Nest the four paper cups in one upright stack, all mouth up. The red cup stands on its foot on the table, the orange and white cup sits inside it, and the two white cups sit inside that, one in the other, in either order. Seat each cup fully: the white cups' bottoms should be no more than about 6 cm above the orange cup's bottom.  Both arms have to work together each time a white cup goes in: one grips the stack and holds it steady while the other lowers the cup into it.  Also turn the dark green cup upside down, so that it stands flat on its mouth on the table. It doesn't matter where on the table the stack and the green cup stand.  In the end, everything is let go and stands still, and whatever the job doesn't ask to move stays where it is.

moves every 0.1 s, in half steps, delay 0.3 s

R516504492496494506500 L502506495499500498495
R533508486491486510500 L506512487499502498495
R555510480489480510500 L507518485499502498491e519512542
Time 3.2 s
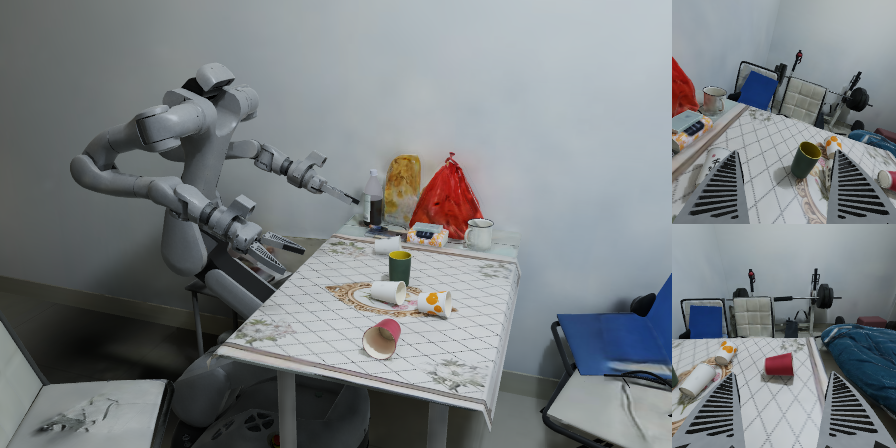C520 R476667619588538471468501405119e331623691 L518665738587537467478469407119e360621781

R566516476489480510500 L509518484499502496491e522510556
R566516476489482510500 L507516483499504496491
R566516476490480512500 L507520485499504496493
R567520474490478512500 L509524484e523518530
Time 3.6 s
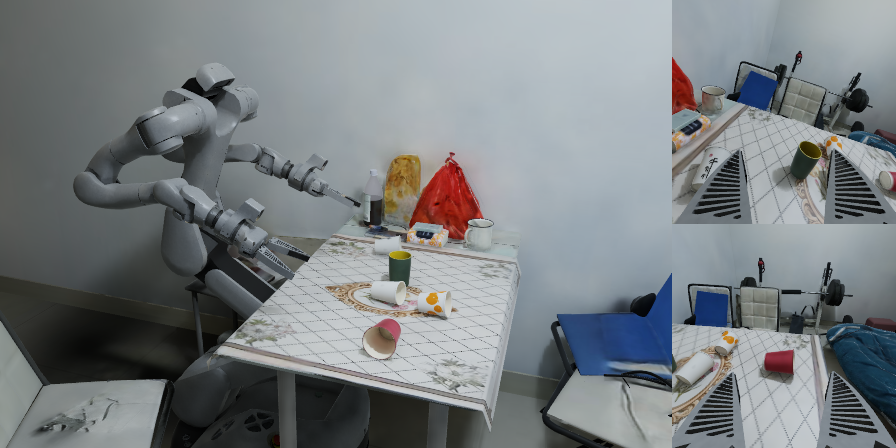C520 R482670616587544477477494403119e336636680 L519668736588535467478469408108e362622784

R561516476489480510500 L509522484499502496500e525516534
R561518476488480513500 L512524479498504494500
R565522473486476515500 L513532478500506494500
R552512479490482512500 L511526483501504496500
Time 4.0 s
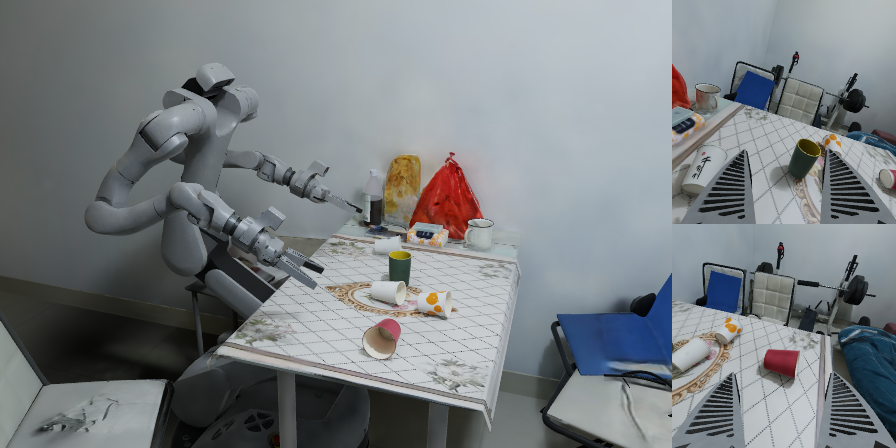C520 R493676611585550485492486401119e350652659 L521672734588533465475469408098e366625790

R552512479488480515500 L515526482501504496500
R557520482488474519500 L517532477502506493500
R562516471486470520500 L520536472501506491500
R558512471486470520500 L522534471501506491500
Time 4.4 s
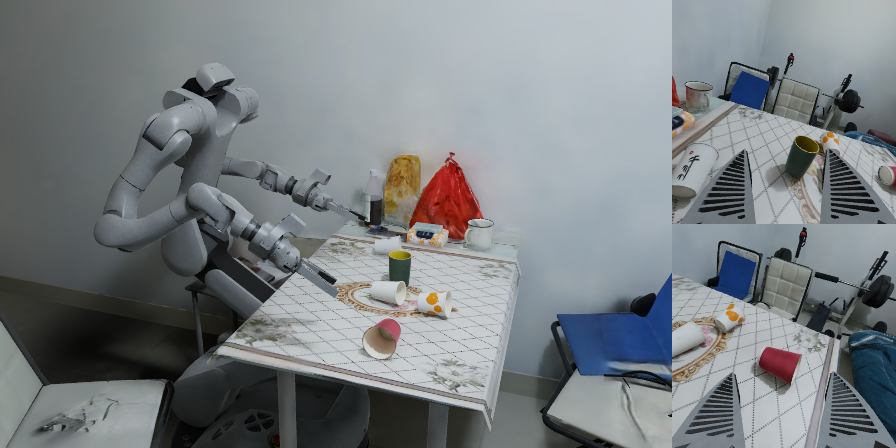C520 R504680607581558493507478403119e363656637 L523678730588530463472469409098e370630792

R553506470483470519500 L523534470501508491500e538536506
R552502473485470518500 L523532470503508490500
R548500474485470518500 L525532468503508490500
R547496471485470518500e575424420 L525530468503508490500
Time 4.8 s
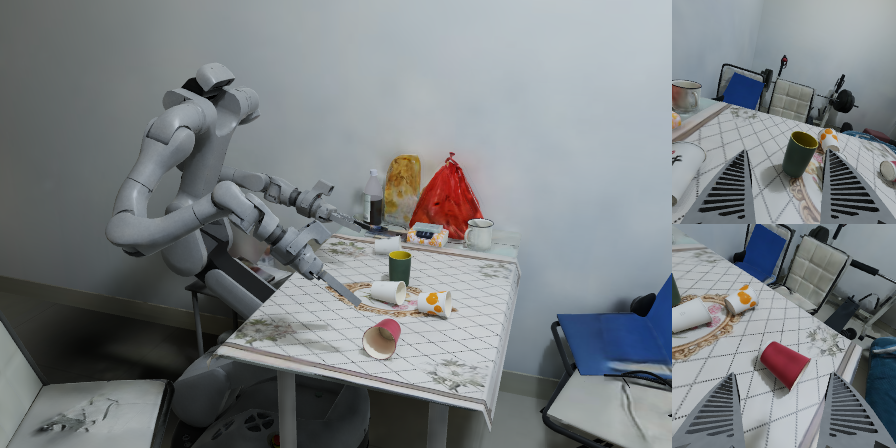C520 R514687605571570504531474408119e378650615 L526685725588526459467472410098e375636791

R543494472486470515500e575428435 L526528467503508490500
R544486467488472515500 L526528467503508490500
R533480473492484507500 L517516481502506493500
R535474473492486503500 L515514484502504495500
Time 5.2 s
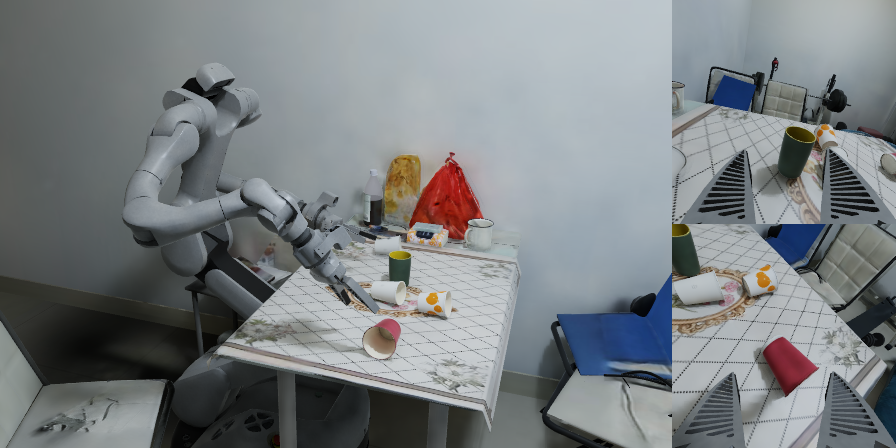C520 R520692604557581514555475420119e391638599 L531692719587522455460475411098e382643791

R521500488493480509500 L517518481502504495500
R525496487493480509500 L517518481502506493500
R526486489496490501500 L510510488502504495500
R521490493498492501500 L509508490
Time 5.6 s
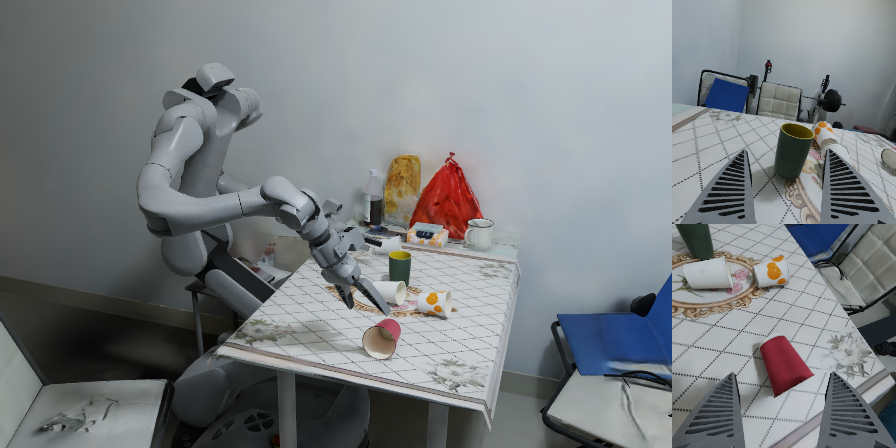C520 R524693601547586518568477431119e402631594 L534696715586519452456478413098e388647791

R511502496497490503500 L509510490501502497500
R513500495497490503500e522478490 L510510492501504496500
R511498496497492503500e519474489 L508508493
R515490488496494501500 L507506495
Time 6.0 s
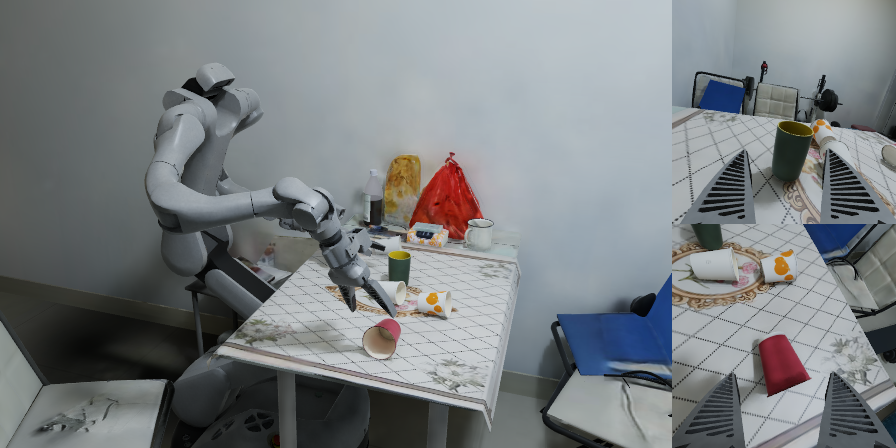C520 R527694600542589520575478438119e409629593 L536699713585517451454480413098e392650790

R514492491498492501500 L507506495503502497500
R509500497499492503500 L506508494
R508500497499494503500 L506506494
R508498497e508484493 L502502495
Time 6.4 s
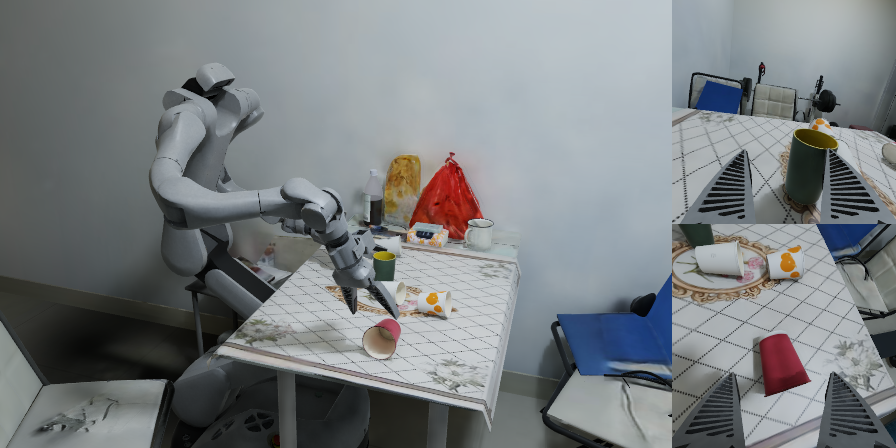C520 R528695600538590521579480442119e412626592 L537700712585516449452481414098e394651789

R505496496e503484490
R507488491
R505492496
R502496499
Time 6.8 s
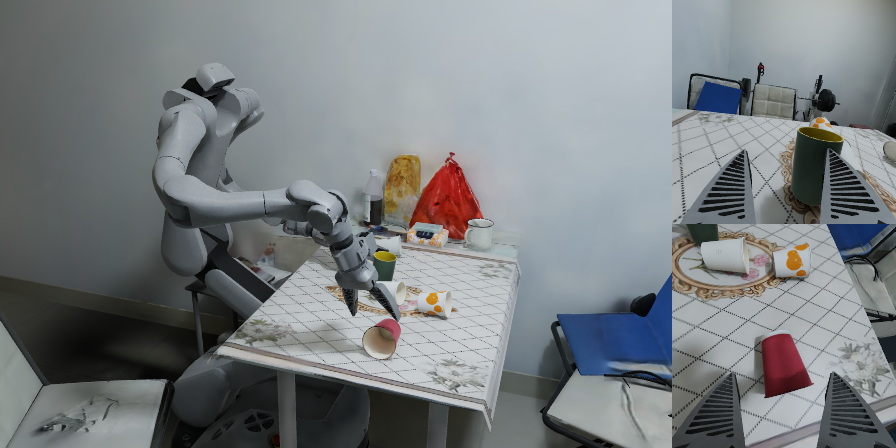C520 R528696600535591522582482445119e415625592 L538701711585516449452482414098e396652789

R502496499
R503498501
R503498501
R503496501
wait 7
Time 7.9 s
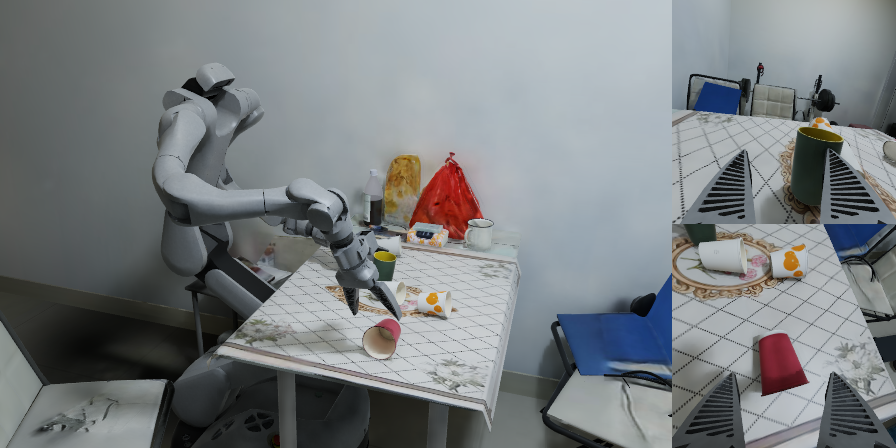C520 R529695599536591521581481445119e415624591 L538701711584516449451483414098e396652789

hold
L491502503501504496500
L482502509502508493500
L476504511506512492500
L472506506505514490500
L475510494504516488500
L481512490504514488500
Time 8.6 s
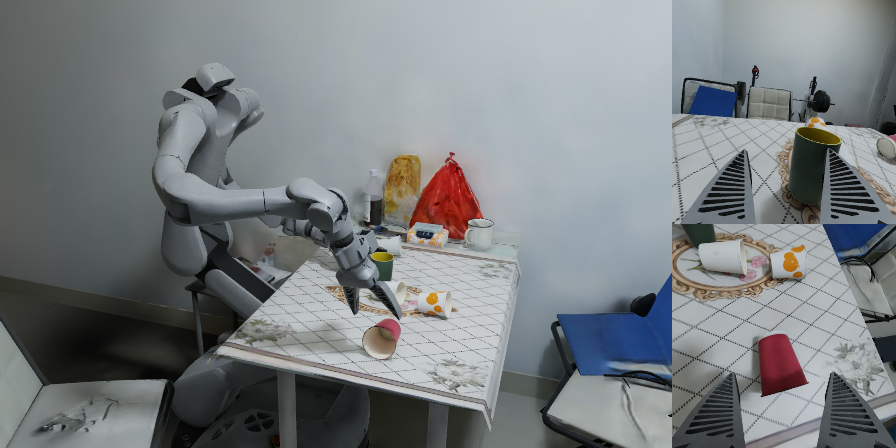C520 R529695600536591521581481445119e415624591 L536701711583513445447486416098e396652791

L488508490504512488500
L494504494502508493500
L497502492502506495500
L499502490502506495500
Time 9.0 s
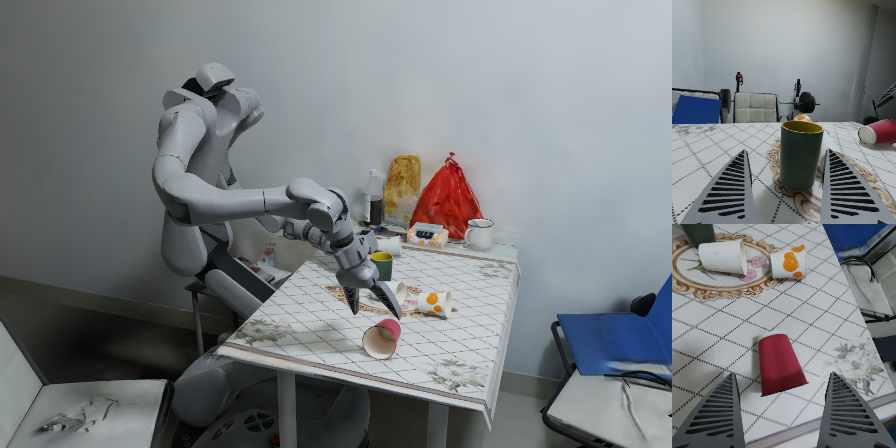C520 R529695600536591521581481445119e415624591 L531703709577509437438493422098e399652794

L496502489502506495500
L497502491502506495500
L497502491502506495500
L499502490502506495500
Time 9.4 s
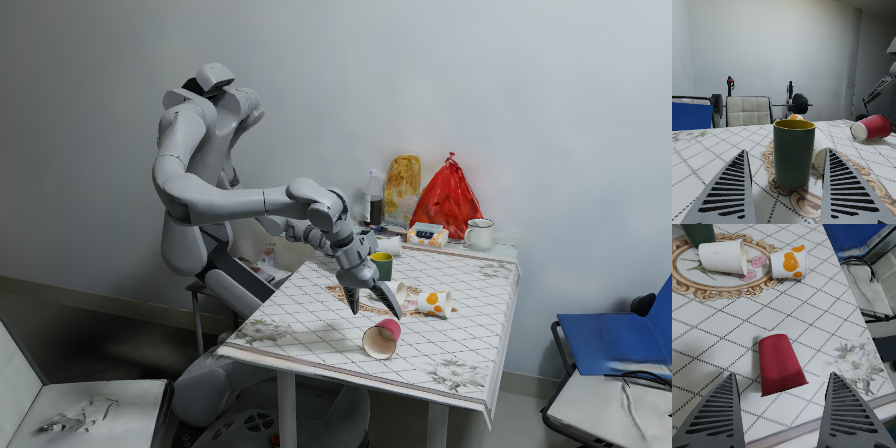C520 R529695600536591521581481445119e415624591 L530704707574507433434497425098e402653795

L499502492501506496500
hold
hold
hold
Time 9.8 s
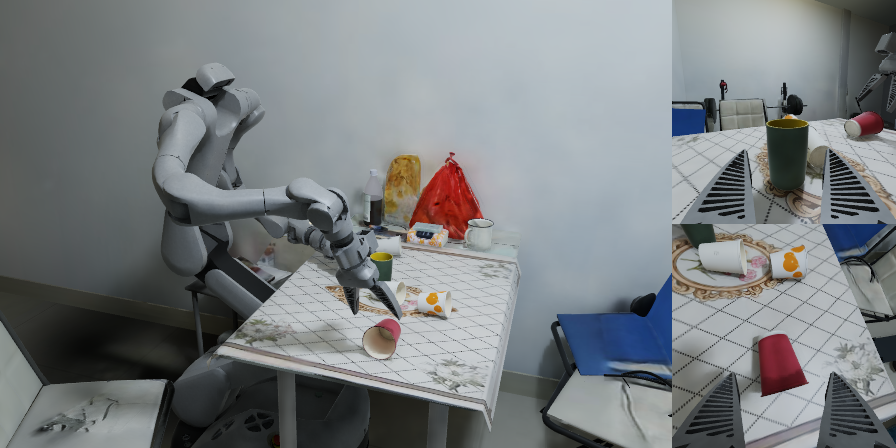C520 R529695600536591521581481445119e415624591 L529704705572505430430500428098e405653795

hold
R503514503499490504500 L510504492500504500500
R506528506500482506500 L519508483500510500500
R518544508501474508500 L533512473500512500500
R521558512501470510500 L540516469501512502500
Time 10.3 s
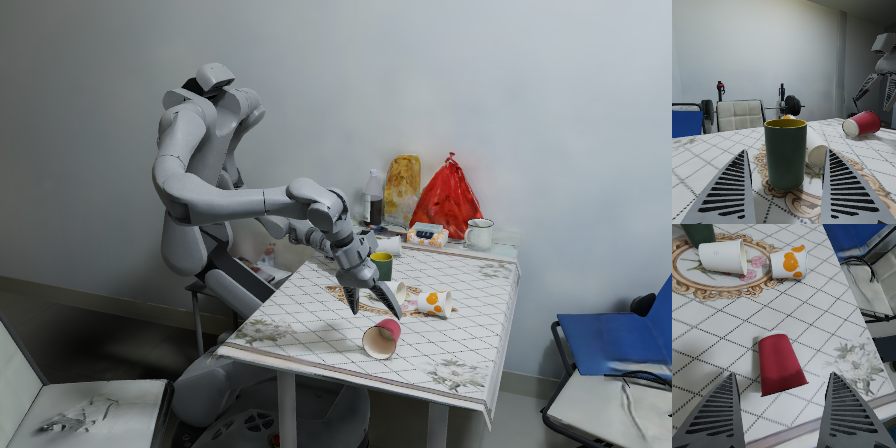C520 R529696600535591522582481446119e416624592 L529705704570505429429501430098e407654795

R519536512500478506500e557488518 L531510478501508502500
R522534513501488504500e543488514 L528504477
R529540509500492500500 L531508468500504500500
R522540513500492500500 L527506473
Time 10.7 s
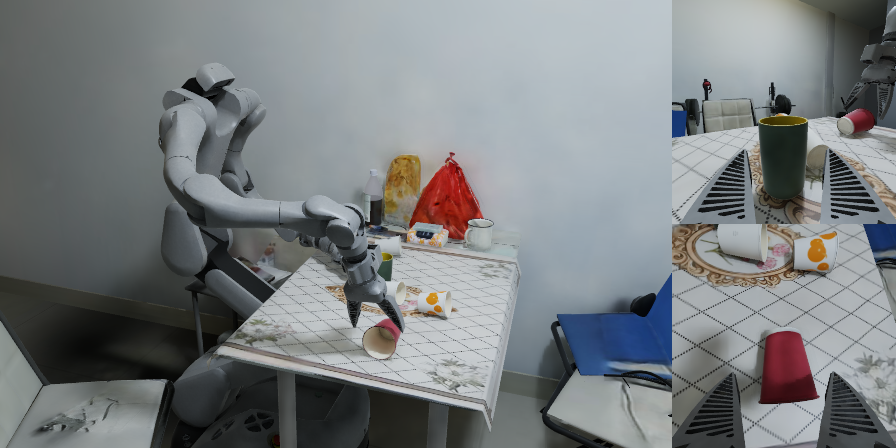C520 R530706602524593528591488461119e426625596 L534707699564505424424500435098e416657794

R510522509500496500495 L515502488502502499495
R504504501500500500495 L502504495502500499495
R501502497498500501491 L499504498500500500491
R499502498498500501491 L500502500500500500491
